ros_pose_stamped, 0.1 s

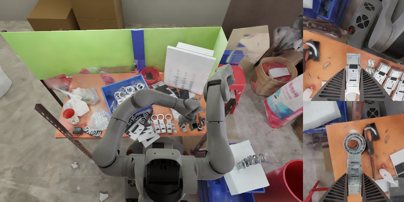R 536 -381 94, 1 4 -100, 7 100 4, 35. L 400 -171 54, 13 6 -99, -42 91 0, 37. Camera -171 36 1246, 54 2 -84, 3 -100 0
right_pose: {position: {x: 0.5362, y: -0.3806, z: 0.0939}, orientation: {x: 0.035, y: 0.999, z: 0.020, w: 0.003}}
right_gripper: {position: 0.0351}
left_pose: {position: {x: 0.3999, y: -0.1709, z: 0.0543}, orientation: {x: -0.213, y: 0.975, z: 0.014, w: 0.068}}
left_gripper: {position: 0.0368}

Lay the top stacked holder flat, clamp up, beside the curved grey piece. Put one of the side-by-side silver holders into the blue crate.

right_pose: {position: {x: 0.5360, y: -0.3841, z: 0.0949}, orientation: {x: 0.036, y: 0.999, z: 0.016, w: 0.003}}
right_gripper: {position: 0.0000}
left_pose: {position: {x: 0.3999, y: -0.1706, z: 0.0543}, orientation: {x: -0.214, y: 0.974, z: 0.015, w: 0.068}}
left_gripper: {position: 0.0000}
